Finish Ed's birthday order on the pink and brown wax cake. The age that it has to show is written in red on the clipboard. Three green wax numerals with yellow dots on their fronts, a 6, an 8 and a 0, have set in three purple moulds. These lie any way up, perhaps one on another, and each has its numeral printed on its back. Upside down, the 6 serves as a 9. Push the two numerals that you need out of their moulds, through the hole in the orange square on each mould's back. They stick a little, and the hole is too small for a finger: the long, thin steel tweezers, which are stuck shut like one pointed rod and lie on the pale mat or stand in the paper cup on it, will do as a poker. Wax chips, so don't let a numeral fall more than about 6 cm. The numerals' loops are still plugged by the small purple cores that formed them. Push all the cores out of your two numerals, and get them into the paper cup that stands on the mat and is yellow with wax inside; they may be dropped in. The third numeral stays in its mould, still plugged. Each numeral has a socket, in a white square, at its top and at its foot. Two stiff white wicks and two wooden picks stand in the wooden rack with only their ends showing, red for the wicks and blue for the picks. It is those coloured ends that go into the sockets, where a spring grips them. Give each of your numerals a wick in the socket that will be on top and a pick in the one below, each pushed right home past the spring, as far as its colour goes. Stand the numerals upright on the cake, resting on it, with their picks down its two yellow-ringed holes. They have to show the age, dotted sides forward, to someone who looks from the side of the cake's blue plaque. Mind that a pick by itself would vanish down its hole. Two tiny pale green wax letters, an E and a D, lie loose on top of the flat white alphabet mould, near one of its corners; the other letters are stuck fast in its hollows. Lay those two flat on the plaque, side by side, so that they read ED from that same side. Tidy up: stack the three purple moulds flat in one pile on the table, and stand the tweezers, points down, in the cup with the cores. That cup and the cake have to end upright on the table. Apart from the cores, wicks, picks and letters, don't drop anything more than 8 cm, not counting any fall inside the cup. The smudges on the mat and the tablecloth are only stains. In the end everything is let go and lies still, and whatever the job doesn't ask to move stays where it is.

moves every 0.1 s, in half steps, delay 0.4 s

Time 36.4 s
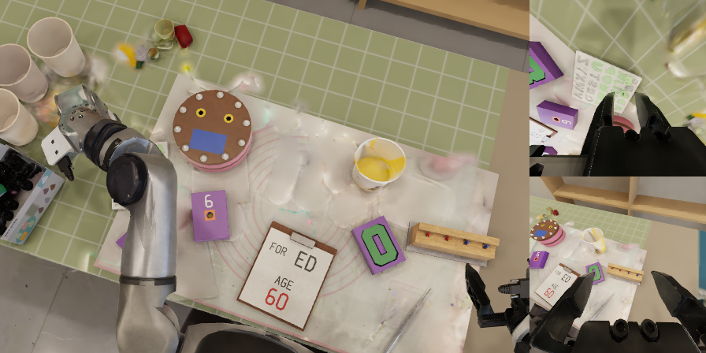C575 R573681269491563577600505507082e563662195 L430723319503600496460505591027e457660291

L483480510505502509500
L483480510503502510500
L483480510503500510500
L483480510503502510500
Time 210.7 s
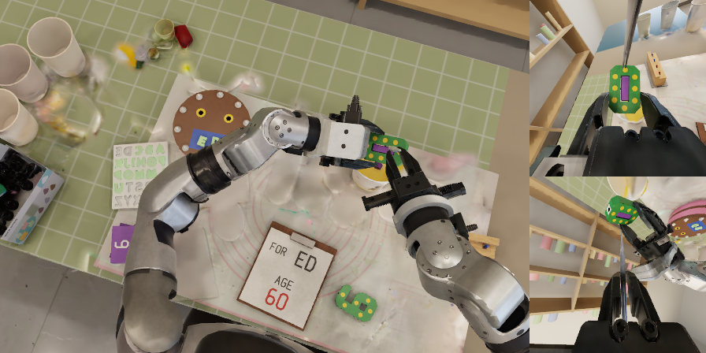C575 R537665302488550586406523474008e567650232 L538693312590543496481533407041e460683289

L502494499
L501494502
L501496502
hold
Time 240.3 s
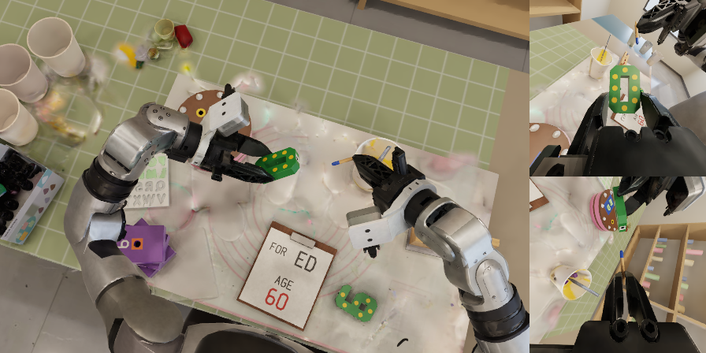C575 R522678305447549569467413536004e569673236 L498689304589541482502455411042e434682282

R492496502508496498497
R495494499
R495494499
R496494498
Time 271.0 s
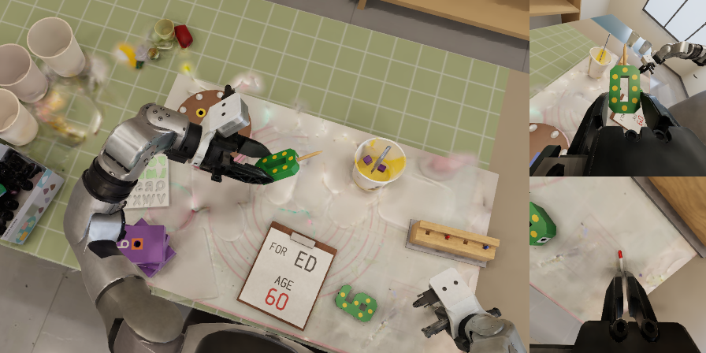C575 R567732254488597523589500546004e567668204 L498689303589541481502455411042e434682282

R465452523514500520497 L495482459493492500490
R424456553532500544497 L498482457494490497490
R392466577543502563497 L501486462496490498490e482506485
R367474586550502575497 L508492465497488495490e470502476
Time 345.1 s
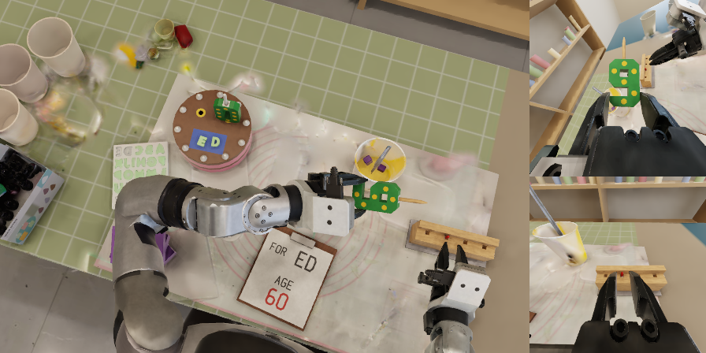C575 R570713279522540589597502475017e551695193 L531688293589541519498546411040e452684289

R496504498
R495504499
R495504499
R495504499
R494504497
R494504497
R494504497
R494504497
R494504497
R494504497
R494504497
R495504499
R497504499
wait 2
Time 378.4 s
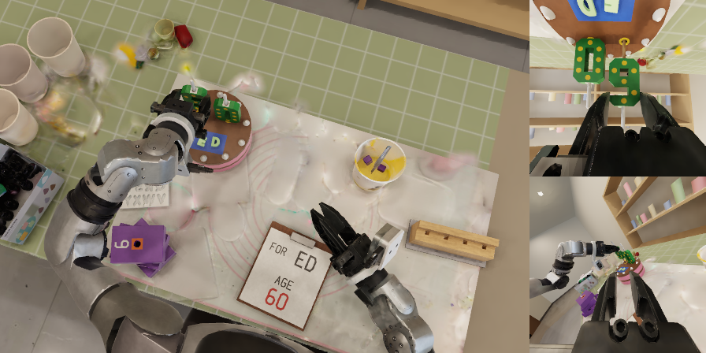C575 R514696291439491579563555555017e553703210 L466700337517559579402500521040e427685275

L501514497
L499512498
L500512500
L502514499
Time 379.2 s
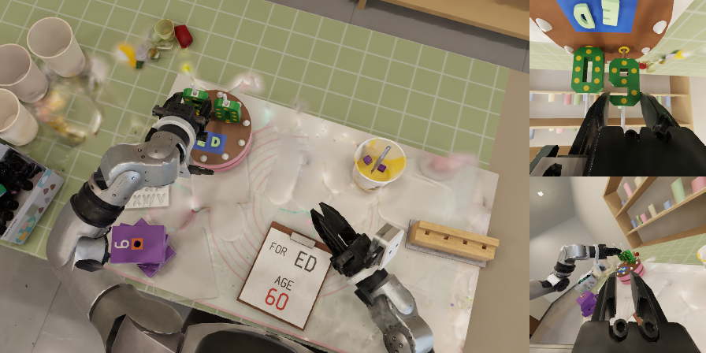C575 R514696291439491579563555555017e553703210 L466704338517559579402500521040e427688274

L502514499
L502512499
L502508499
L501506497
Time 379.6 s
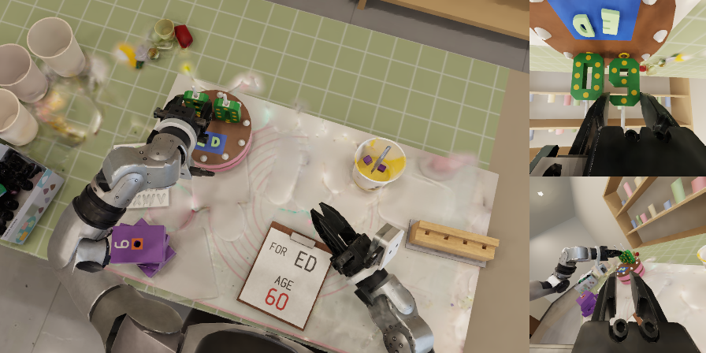C575 R514696291439491579563555555017e553703210 L466707337517559579402500521040e427689273

L499504498
L499504498
L501504497
L499504498
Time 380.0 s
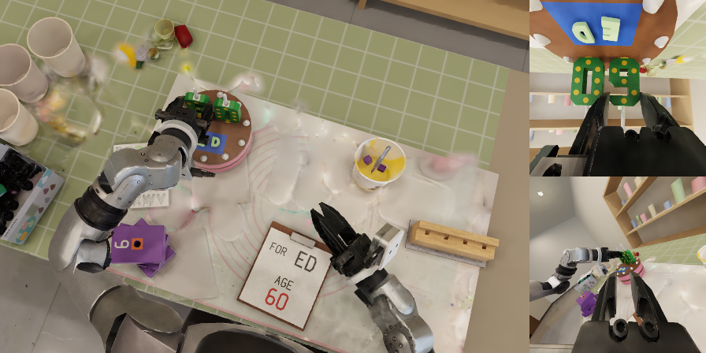C575 R514696291439491579563555555017e553703210 L466708338517559579402500521040e427689273

L499504498
L499504498
L499504498
L499504498
L499504498500500500514
L499504498500500500509
L501504497500500500507
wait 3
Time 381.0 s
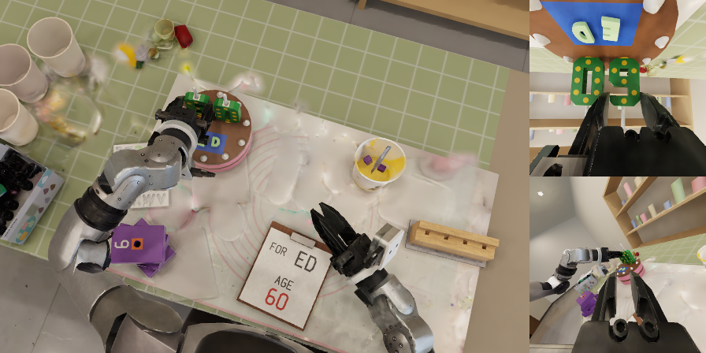C575 R514696291439491579563555555017e553703210 L466708338517559579402500521048e427690273

L499500498
L497500499
L492492491
L491482480
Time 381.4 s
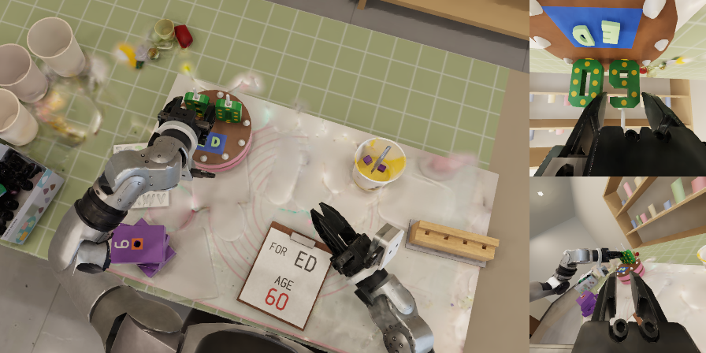C575 R514696291439491579563555555017e553703210 L466708337517558579402501521048e427690272

L489462458
L494446441
L493408437
L494380439
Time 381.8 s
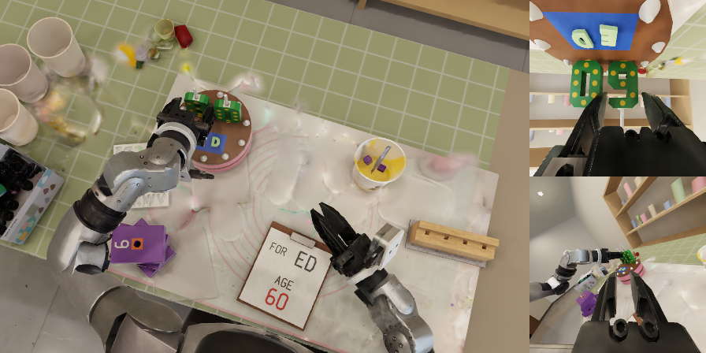C575 R514696291439491579563555555017e553703210 L464708336516558580402500520048e426689271

L499412459
L505464476494504497500
L505498493494502497500
hold
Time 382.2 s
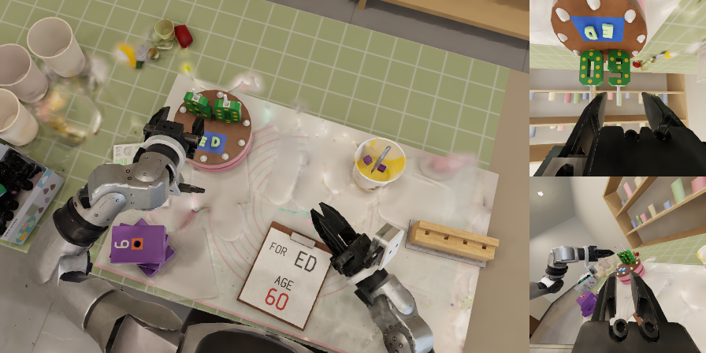C575 R514696291439491579563555555017e553703210 L462693327515557581402498520048e422683269

L497504499
L497504499
L497504499
hold
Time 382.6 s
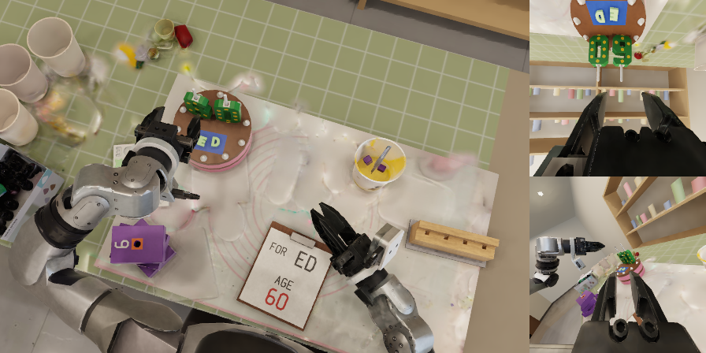C575 R514696291439491579563555555017e553703210 L463688324518557580402500522048e420677269

hold
hold
hold
hold
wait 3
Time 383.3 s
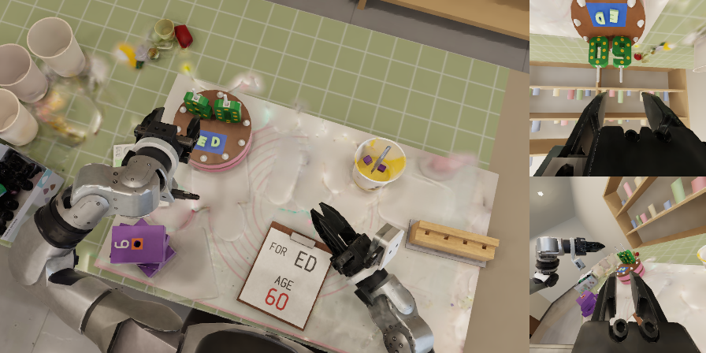C575 R514696291439491579563555555017e553703210 L462688324518558579402500521048e420677269

hold
hold
hold
hold
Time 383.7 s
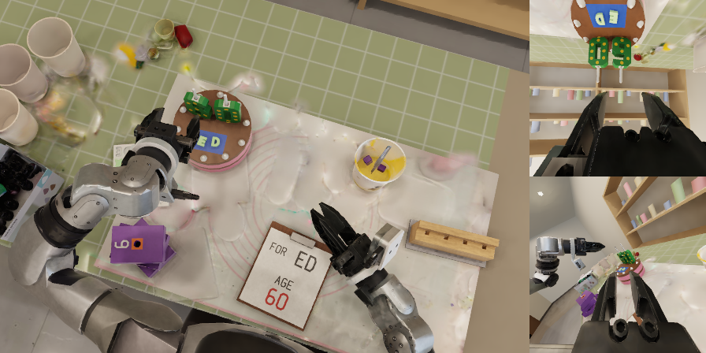C575 R514696291439491579563555555017e553703210 L462688324517558579402500521048e420677269

hold
hold
hold
hold
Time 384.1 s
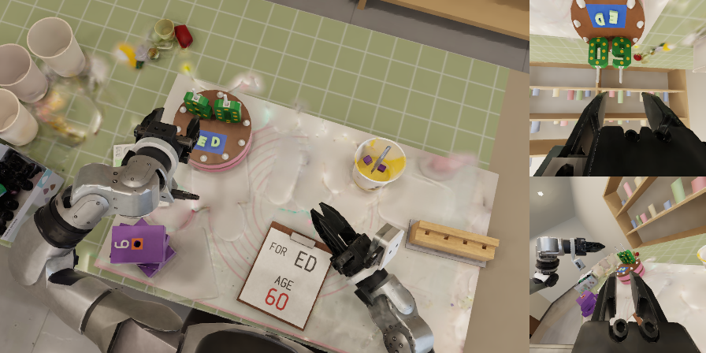C575 R514696291439491579563555555017e553703210 L462688324517558579402500521048e420677269

done
